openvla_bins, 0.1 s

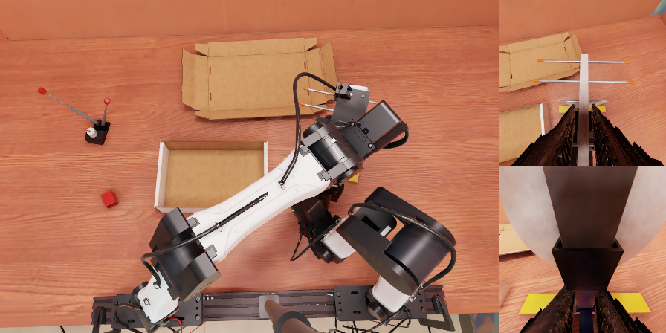R 181 -11 870, 24 -80 56, 97 22 -10, 20. L 178 -76 713, 19 -34 92, 97 21 -12, 23. Camera 885, -1 -33 -95

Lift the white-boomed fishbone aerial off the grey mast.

128 128 128 128 128 128 0 128 128 128 128 128 128 63
